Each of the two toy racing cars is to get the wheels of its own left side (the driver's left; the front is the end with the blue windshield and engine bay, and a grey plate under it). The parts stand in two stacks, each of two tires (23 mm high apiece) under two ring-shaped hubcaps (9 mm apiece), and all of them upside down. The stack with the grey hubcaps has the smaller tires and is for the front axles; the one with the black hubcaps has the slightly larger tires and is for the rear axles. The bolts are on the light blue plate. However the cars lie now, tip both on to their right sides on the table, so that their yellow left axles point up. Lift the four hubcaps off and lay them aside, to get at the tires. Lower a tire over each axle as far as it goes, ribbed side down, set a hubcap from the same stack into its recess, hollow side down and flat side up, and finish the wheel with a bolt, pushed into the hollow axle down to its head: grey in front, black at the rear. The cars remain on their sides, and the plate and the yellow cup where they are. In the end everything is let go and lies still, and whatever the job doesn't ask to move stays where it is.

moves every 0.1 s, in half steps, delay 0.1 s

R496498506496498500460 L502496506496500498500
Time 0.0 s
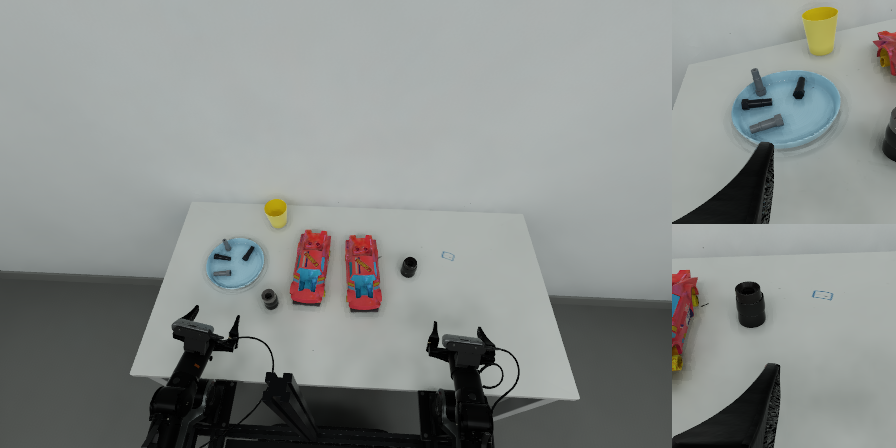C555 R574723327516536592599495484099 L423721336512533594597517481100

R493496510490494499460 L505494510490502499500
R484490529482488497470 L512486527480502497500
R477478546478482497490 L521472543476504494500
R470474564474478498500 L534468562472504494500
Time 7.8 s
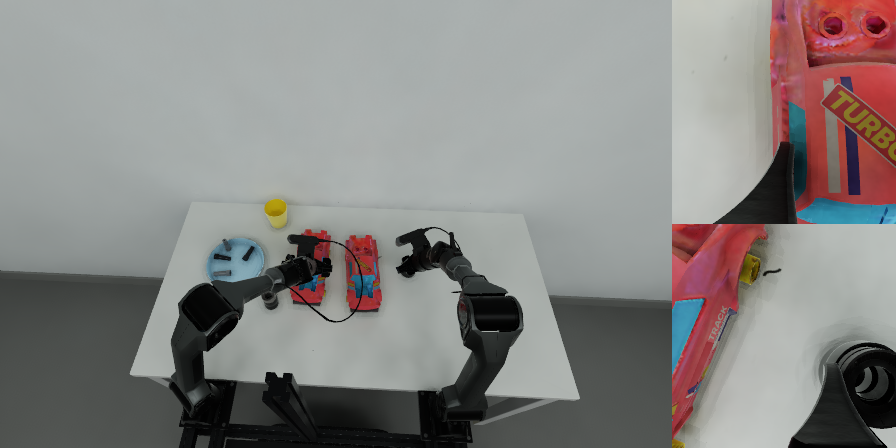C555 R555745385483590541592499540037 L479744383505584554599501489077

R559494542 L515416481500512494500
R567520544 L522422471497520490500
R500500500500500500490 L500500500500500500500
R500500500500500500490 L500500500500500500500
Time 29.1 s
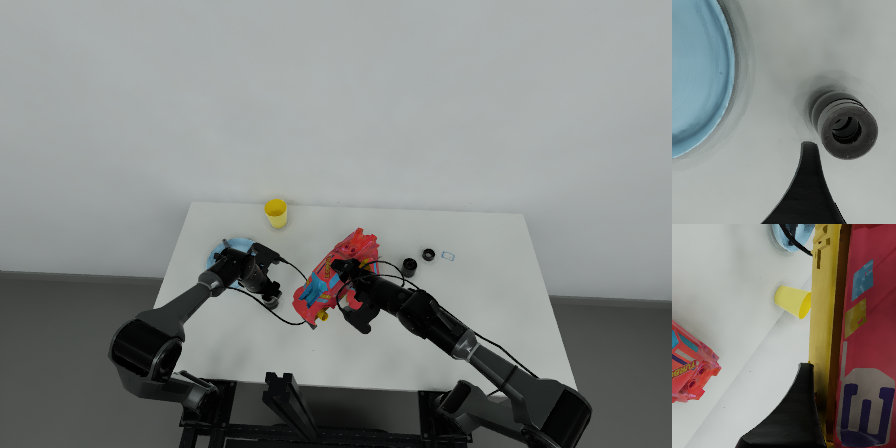C555 R502688348439547564448416513064 L449735357509598516586501449056

L500504498
hold
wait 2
L500510500
L502520502
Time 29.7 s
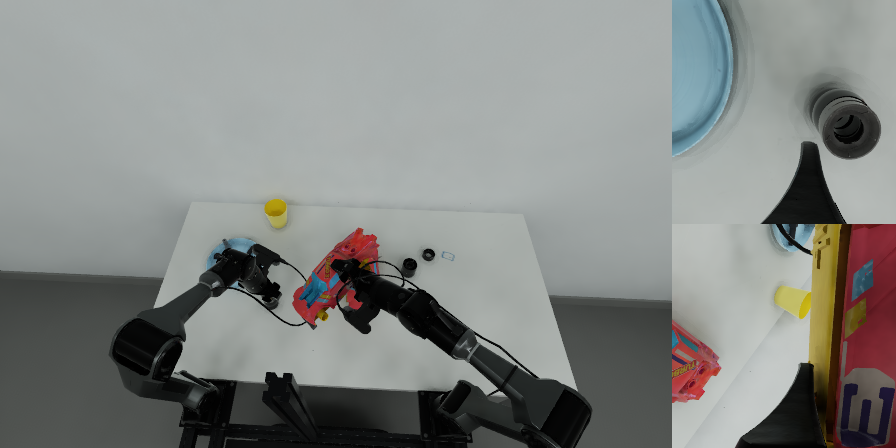C555 R502688348439547564448416513064 L449736356508599515586501449056

L502532502
L502534504
L502530504
L502524504
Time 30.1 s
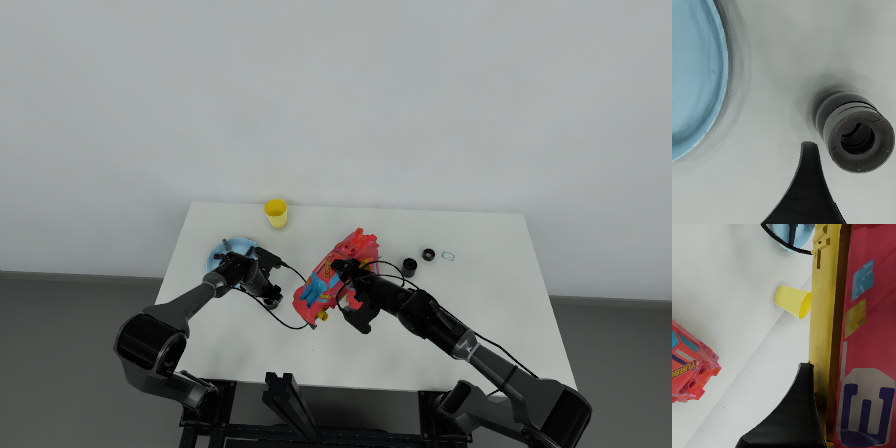C555 R502688348439547564448416513064 L449741357508599515586501449056

L502518502
L502516502
L504516502
L504518502
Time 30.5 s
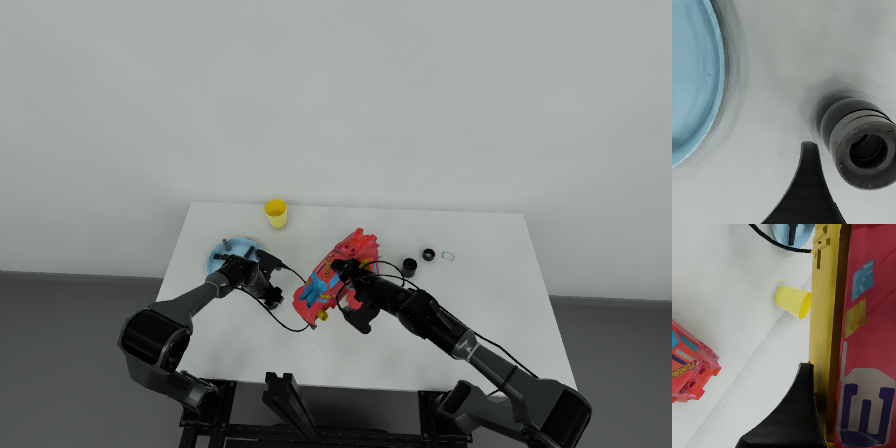C555 R502688348439547564448416513064 L449744357508599515586501449056

L502514502
L502508500
hold
hold
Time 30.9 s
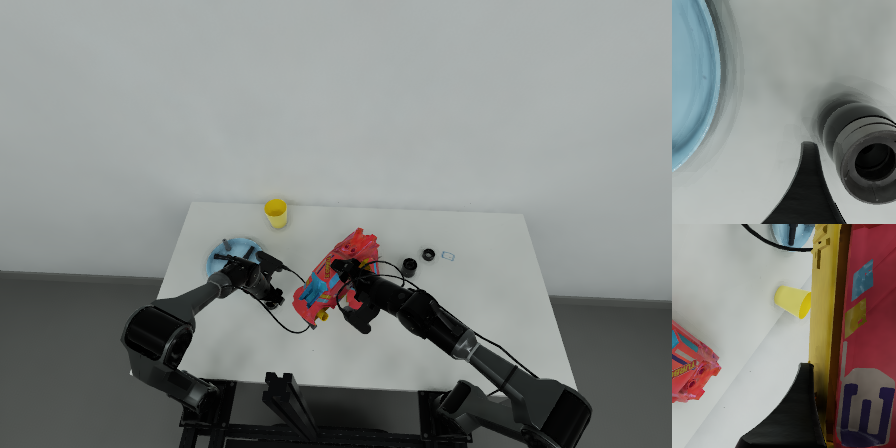C555 R502688348439547564448416513064 L449746357507599515586501449056

hold
R504506508488512505490 L502500500498502498469
R507514516479524509490 L502500500498502498469
R507520522469532512490 L500500500498500498482
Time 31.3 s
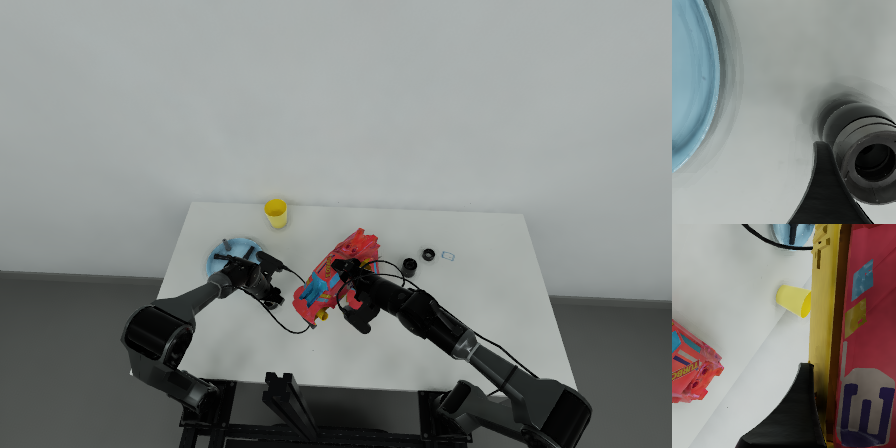C555 R502689348441548564449415517064 L449746357508599515585501448040

R506522526467534512490 L500500500498498500489
R503524522467534514490 L500500500498498500489
R501526520467536514490 L500498500498498500489
R499528518469536514490 L498488500
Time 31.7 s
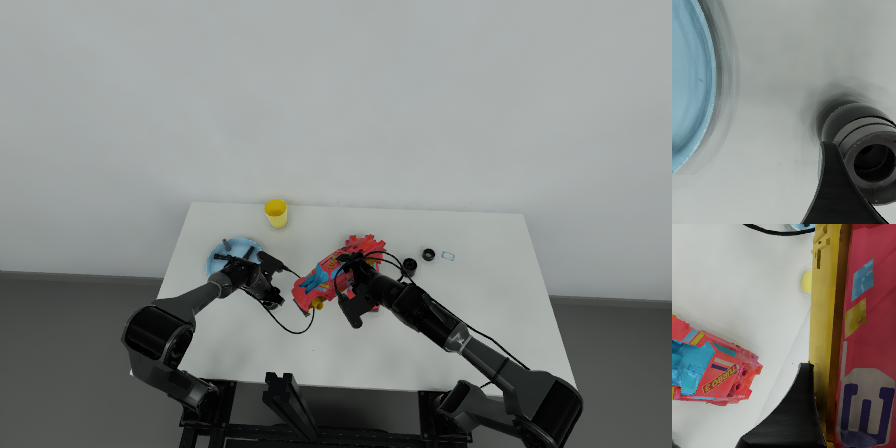C555 R504692352450556566461417541064 L449746357508599515585501447037

R499528516469536512490 L496476498
R499528514469538512490 L475470484500506500490
R497528514469538512490 L454466471500512500490
R497528510473534512490 L441486458502520500490
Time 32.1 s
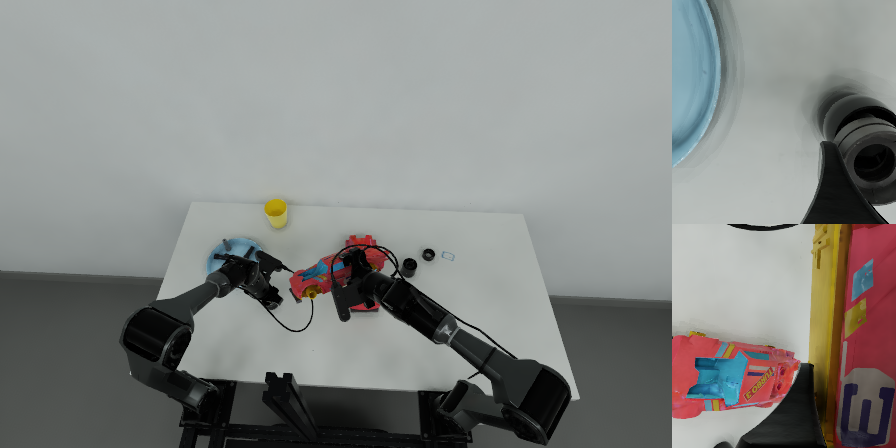C555 R504696354459564565478424561064 L447744356508599513585500447037

R497524508479530509490 L437512446500524500490
R494522506480528507490 L438532442500524500490
R496514506486518505490 L460522462504518500490
R496518506484522505490 L470532474508514500490
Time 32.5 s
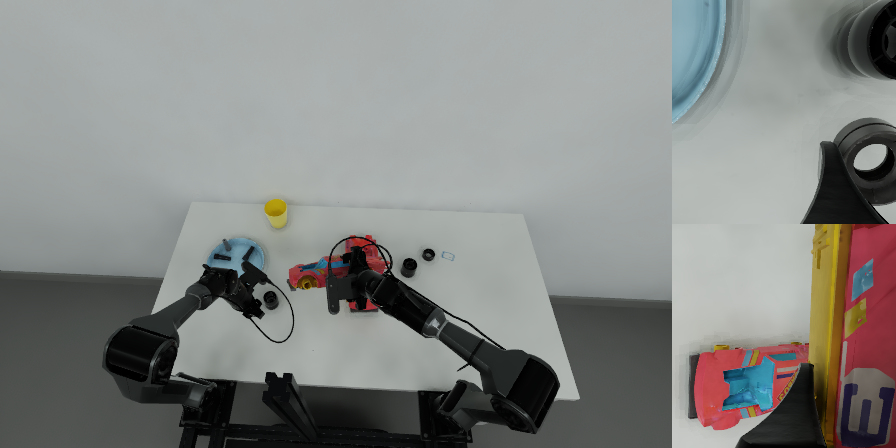C555 R504700355466570563494431572064 L437747347509599509579499438037

R494522504482528507490 L475546478508512500490
R494520504482524507490 L481540483508510500490
R494524502480528507490 L487536491506506500490
R492528502478532507490 L496536498
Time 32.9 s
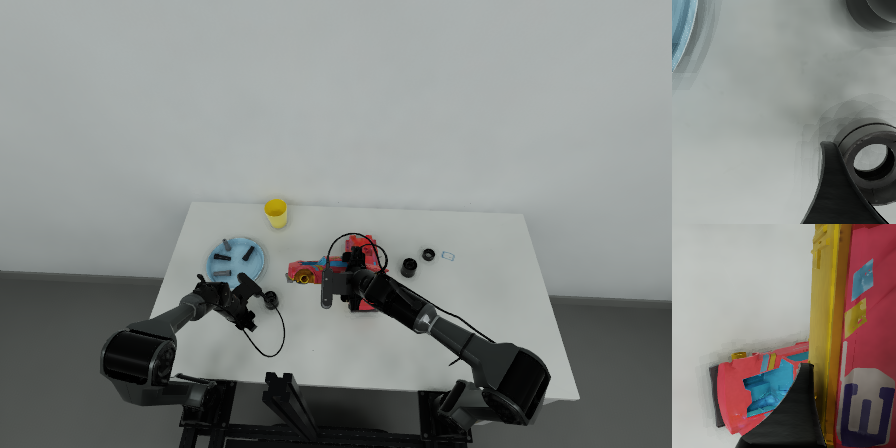C555 R503703356471574561507438578064 L433753343510599511574500433037

R492534500475540510490 L498530500
R490536501475542510490 L498520502
R492536500475542510490 L498510502
R492536499475542510490 L498506500
